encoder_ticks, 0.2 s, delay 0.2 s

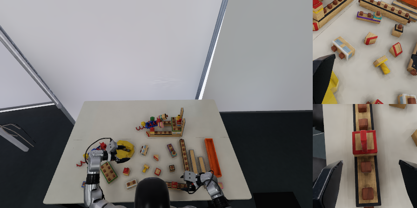R joints 10 -65 -12 -23 26 17 73, 181 -164 74, 10 74 -67, 98 -18 -4, 57. L joints -45 56 1 11 -26 45 -81, 326 151 176, 29 -86 -43, -90 -39 18, 83. Camera -64 -9 1015, 67 -3 -74, -4 -100 0
2162,1305,1916,1788,2348,2243,2877,57,1534,2680,2055,2172,1752,2559,1121,83

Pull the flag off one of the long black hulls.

2180,1288,1957,1767,2323,2221,2832,56,1534,2680,2055,2172,1752,2559,1121,83
